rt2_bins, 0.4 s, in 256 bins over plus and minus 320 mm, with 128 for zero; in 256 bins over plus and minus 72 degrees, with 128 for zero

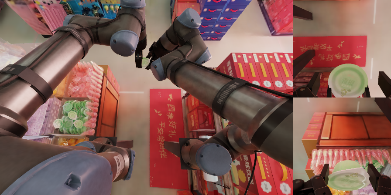R 470 6 431, -1 50 -87, -100 -1 0, 60. L 470 45 457, 0 0 -100, 100 0 0, 88. Camera 74 -6 1017, 32 2 -95, 2 -100 -2

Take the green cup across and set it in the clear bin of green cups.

0 128 128 128 128 128 128 120 128 127 122 128 128 128 0
